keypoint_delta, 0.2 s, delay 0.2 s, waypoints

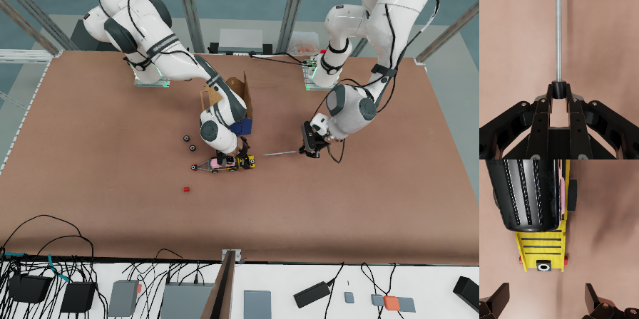R 56 869 307, 43 90 5, -11 0 99, 89. L 308 828 324, -26 96 -2, -10 -1 99, 20. Camera 932, 1 95 32, 100 -1 0

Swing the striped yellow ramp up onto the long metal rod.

R519546495480508497480508497 L499500500504500480500500520
